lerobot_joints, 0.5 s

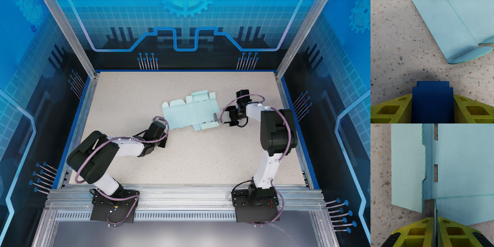R joints 3 112 65 -22 -27 -99, 402 -197 27, 28 48 -84, 89 21 41, 3. L joints -33 93 33 9 -14 -17, 306 127 24, 63 -16 -76, -26 -97 0, 31. Camera -153 0 954, 49 0 -87, 0 -100 0
{"right_j1.pos": 2.9, "right_j2.pos": 111.7, "right_j3.pos": 65.3, "right_j4.pos": -22.4, "right_j5.pos": -26.9, "right_j6.pos": -98.6, "right_grip.pos": 3, "left_j1.pos": -33.0, "left_j2.pos": 93.1, "left_j3.pos": 32.6, "left_j4.pos": 8.9, "left_j5.pos": -13.9, "left_j6.pos": -16.9, "left_grip.pos": 34}

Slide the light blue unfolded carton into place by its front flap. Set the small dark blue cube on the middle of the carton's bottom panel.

{"right_j1.pos": 2.8, "right_j2.pos": 111.7, "right_j3.pos": 65.4, "right_j4.pos": -24.0, "right_j5.pos": -27.0, "right_j6.pos": -99.0, "right_grip.pos": 0, "left_j1.pos": -33.0, "left_j2.pos": 83.4, "left_j3.pos": 38.9, "left_j4.pos": -7.1, "left_j5.pos": -13.9, "left_j6.pos": -16.8, "left_grip.pos": 23}
